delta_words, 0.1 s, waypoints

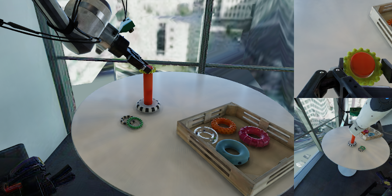R 0 271 754, 76 65 11, 16 -1 -99, 65. Camera 458, 0 48 88, 100 0 0

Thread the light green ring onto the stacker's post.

R down 56 away 1 tipaway 1 close 39
